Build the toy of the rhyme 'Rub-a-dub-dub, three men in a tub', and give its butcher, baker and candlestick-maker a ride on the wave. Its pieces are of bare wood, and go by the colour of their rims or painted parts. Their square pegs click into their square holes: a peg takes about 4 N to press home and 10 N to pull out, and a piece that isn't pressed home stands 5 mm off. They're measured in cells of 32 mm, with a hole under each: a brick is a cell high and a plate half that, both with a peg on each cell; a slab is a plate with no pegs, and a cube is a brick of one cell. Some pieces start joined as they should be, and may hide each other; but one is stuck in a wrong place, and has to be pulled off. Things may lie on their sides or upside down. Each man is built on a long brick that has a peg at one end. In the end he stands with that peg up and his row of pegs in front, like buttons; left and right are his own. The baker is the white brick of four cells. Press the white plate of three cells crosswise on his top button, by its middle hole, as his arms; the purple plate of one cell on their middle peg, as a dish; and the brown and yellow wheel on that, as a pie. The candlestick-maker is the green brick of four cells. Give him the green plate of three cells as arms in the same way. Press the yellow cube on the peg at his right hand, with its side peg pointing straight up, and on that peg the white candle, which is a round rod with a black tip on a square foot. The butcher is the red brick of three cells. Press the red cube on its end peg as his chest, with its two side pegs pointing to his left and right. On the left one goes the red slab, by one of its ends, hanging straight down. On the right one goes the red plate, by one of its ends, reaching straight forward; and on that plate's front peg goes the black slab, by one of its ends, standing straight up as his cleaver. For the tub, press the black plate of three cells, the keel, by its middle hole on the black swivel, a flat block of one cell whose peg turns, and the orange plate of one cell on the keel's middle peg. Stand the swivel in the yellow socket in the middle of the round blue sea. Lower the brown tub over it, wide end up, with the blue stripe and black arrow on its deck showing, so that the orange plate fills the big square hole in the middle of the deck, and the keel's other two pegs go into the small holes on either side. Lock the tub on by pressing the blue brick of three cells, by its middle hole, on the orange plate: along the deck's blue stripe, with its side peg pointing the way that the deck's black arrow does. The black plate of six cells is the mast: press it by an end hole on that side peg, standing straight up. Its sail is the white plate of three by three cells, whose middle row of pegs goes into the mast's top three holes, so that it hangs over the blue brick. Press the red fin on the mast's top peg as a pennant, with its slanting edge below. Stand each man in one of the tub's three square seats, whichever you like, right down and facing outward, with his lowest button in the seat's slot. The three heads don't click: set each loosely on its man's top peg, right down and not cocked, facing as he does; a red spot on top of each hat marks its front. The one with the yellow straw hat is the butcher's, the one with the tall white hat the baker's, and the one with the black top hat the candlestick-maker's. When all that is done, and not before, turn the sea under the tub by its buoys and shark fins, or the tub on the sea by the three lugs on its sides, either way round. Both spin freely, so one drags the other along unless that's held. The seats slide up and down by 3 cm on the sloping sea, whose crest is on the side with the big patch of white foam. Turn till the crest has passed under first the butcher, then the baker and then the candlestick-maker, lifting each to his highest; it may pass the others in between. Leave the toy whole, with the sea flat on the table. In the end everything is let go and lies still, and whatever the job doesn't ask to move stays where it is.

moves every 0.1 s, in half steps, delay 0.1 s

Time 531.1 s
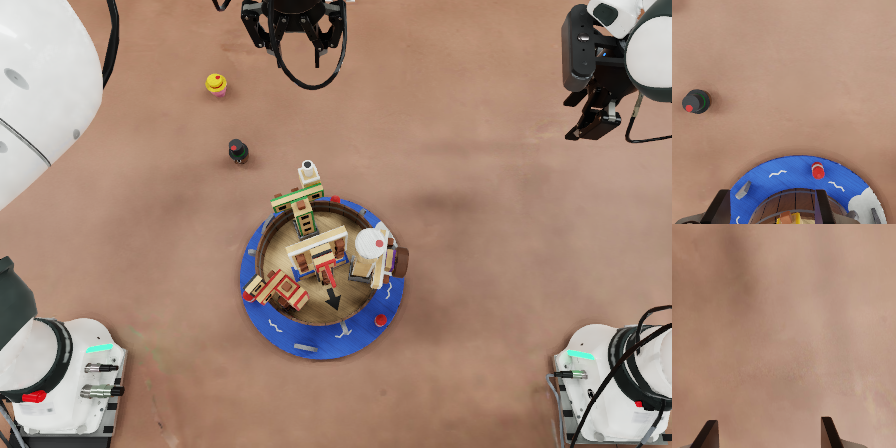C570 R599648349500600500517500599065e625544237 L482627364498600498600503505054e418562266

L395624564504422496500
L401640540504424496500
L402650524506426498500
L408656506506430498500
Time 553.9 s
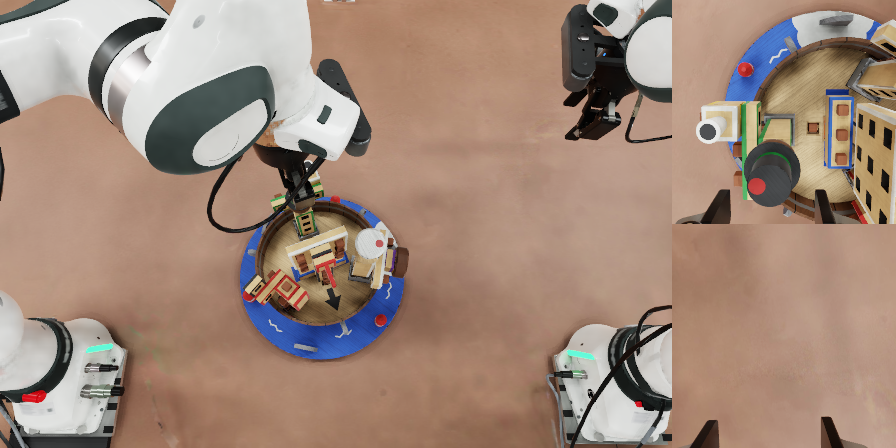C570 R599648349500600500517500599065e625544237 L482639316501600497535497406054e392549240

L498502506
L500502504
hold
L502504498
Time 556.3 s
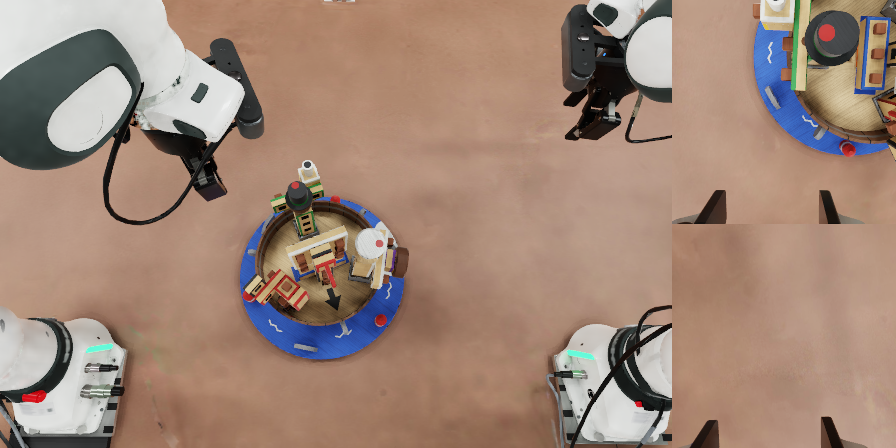C570 R599648349500600500517500599065e625544237 L451632319502600497539496408059e384553221

L379516649504492506500e498464590
L395520654502492506500
L407526658498494504500
L419532664496494502500
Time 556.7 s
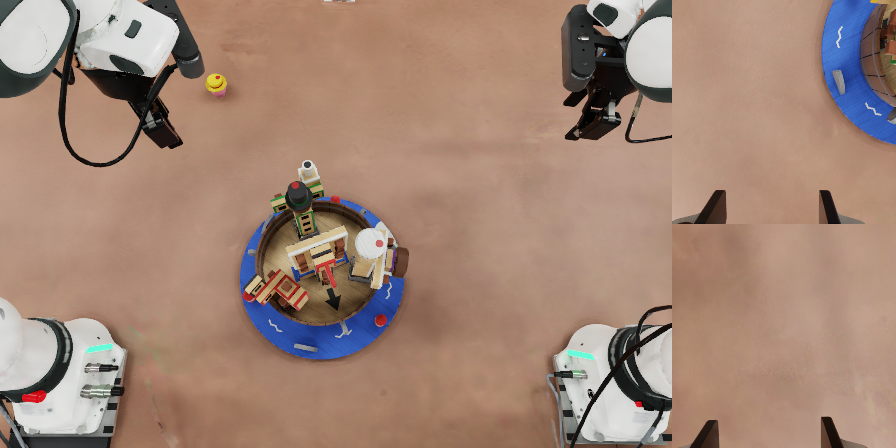C570 R599648349500600500517500599065e625544237 L432632340501600500545500411059e386551229

L427536670496494502500
L440550673496494502500
L450562673496496500500
L470582671496494500500
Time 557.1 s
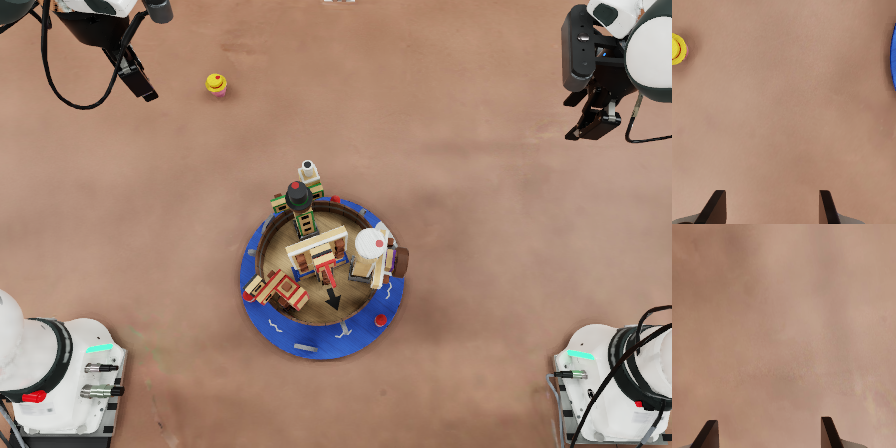C570 R599648349500600500517500599065e625544237 L419635363500600501549501413059e383546249

L485596668496492498500
L509616660496490498500
L529632651496490496500
L547648639496490496500
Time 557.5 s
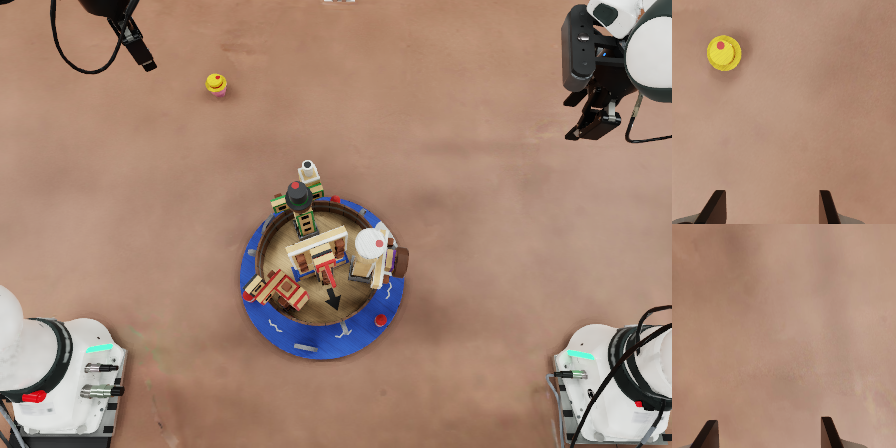C570 R599648349500600500517500599065e625544237 L412646385499600501551501414059e373546276

L561660631496490496500
L566664619498492498500
L566664613498492498500
L560652597500494500500
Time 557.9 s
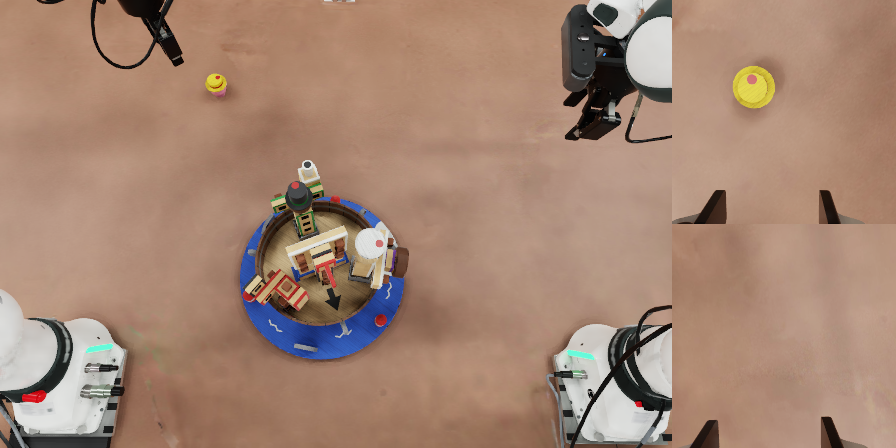C570 R599648349500600500517500599065e625544237 L416665403501600499555499416059e365557302

L552640585
L541622563
L535608543
L529586525504498504500
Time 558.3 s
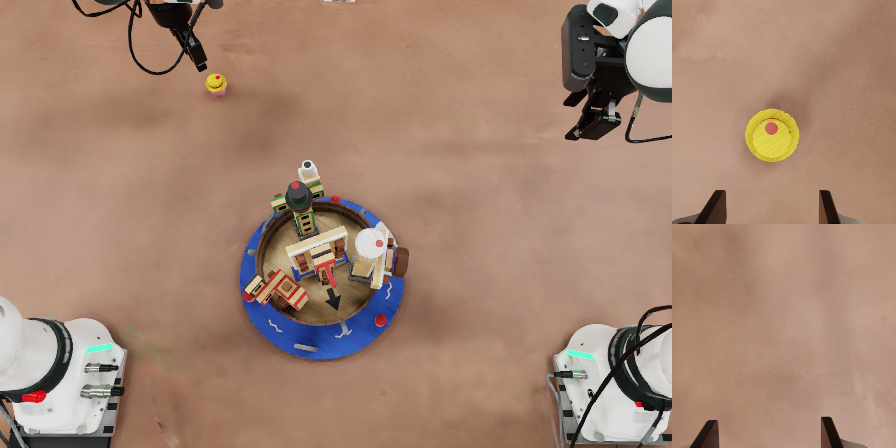C570 R599648349500600500517500599065e625544237 L421684414503600497556496417059e365571318

L524568516504498506500
L522550508504498506500
L522536506504498506500
L522532504504500506500
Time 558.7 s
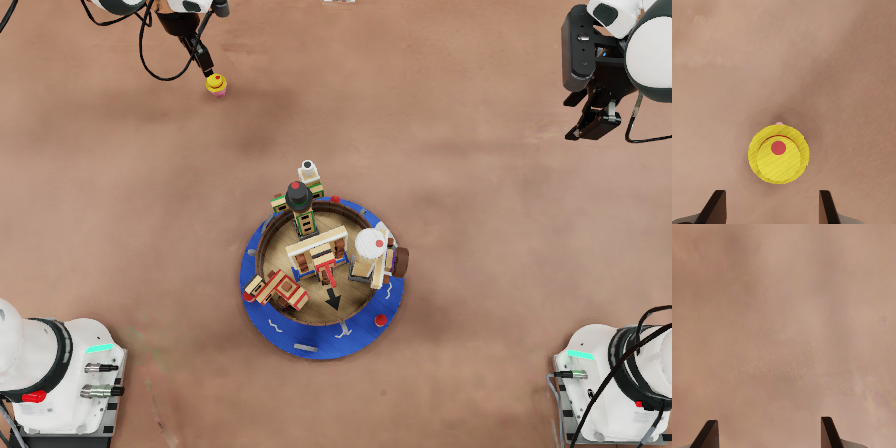C570 R599648349500600500517500599065e625544237 L421689415503600497557496418059e366575321

L520530504504500506500
L520532502504500506500
L520532502504500506500
L520530502
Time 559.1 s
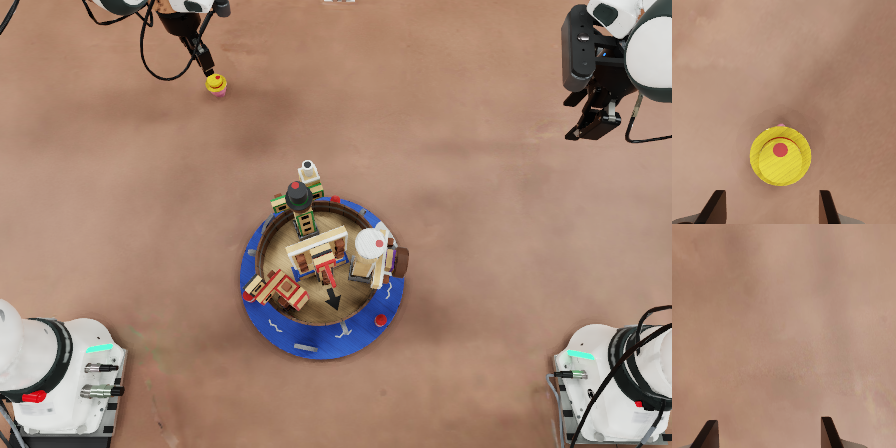C570 R599648349500600500517500599065e625544237 L422690416501600498557497418059e366575321

L516524502
L506512504
L498502504
L494494504
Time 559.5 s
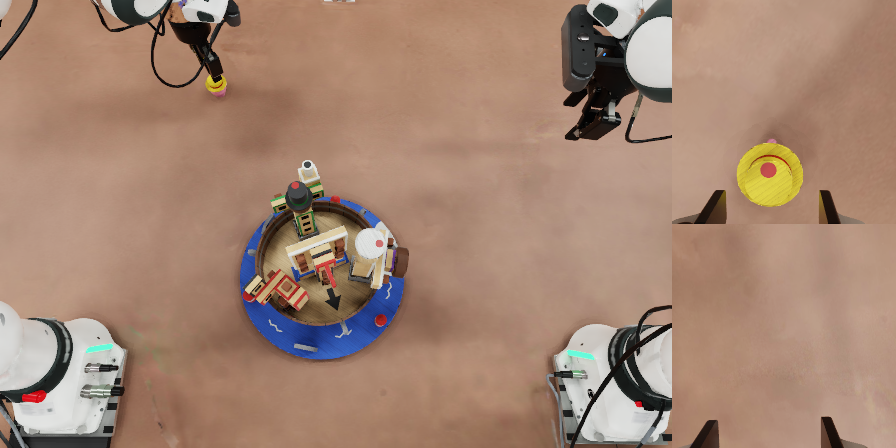C570 R599648349500600500517500599065e625544237 L425694416500600499557499418059e368577323

L494492502
L496494498
L498496494
L498498494
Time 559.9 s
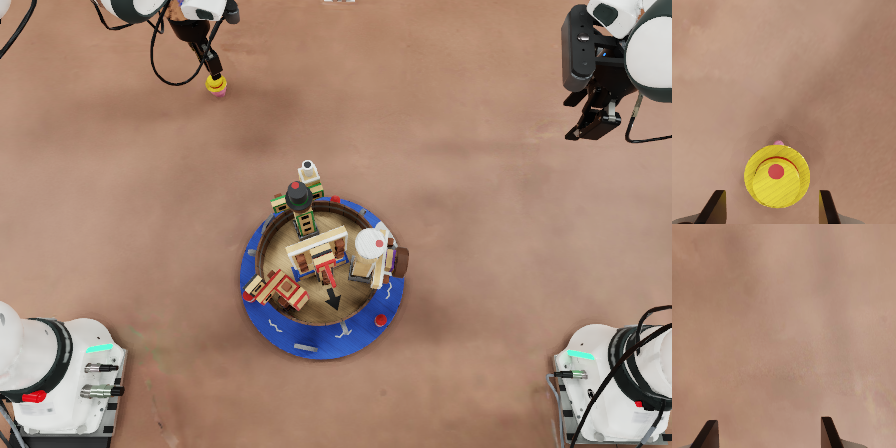C570 R599648349500600500517500599065e625544237 L424693417500600499557499418059e368577323

L498498494
L498498494
L498498494
L498498494
L498498494
L498498492
L498506492
L498514492
L498526496
L498534498
L500538504
